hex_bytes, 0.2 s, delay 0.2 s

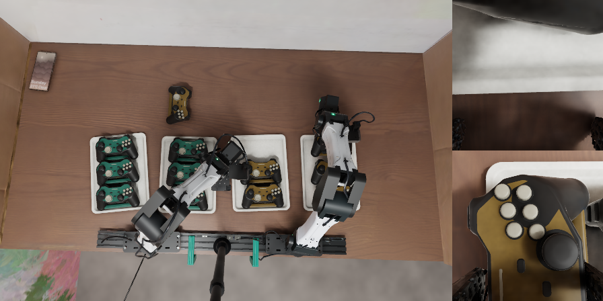R 409 1082 220, 46 89 -7, 1 -9 -100, 63. L 7 1132 110, 14 99 1, -1 1 -100, 92. Camera 1147, 1 99 17, 100 -1 0

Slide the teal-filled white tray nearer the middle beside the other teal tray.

7DF8128367F28007F5C1D8047F97F9800800800000
